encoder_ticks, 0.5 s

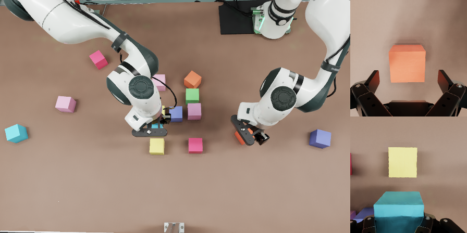R joints 17 47 30 -78 -24 118 49, 572 -72 118, 0 0 -100, 1 -100 0, 56. L joints -3 29 -18 -109 12 136 33, 593 322 88, -1 -1 -100, -87 -49 1, 88. Camera 855 42 1027, -33 -3 -94, -1 100 -3
2239,2578,2385,1161,1777,3394,2611,56,2010,2375,1847,804,2190,3598,2419,88

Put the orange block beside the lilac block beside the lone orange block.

2269,2673,2346,1193,1757,3465,2613,16,1988,2460,1874,828,2222,3660,2396,48
